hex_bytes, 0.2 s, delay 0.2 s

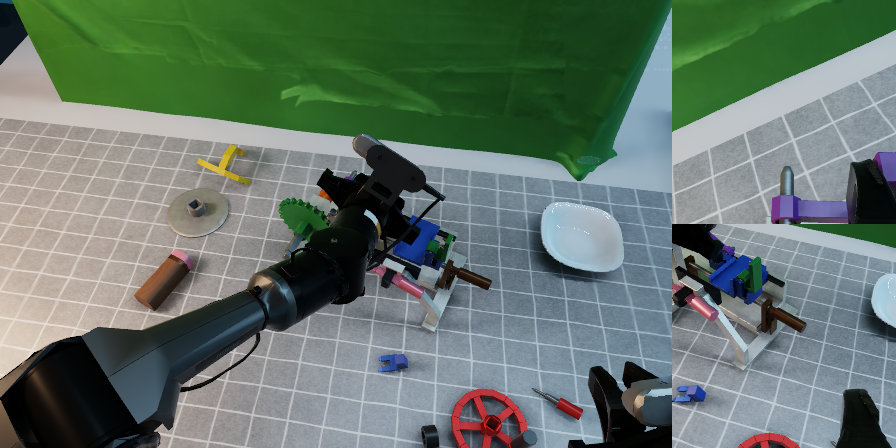R 247 422 130, -2 52 85, 99 -9 8, 21. L 62 525 435, 27 48 84, 84 31 -45, 16. Camera 661, 0 82 58, 100 0 0

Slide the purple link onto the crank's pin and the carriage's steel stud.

800800800800800800CB87FD8017FA800800800FFF
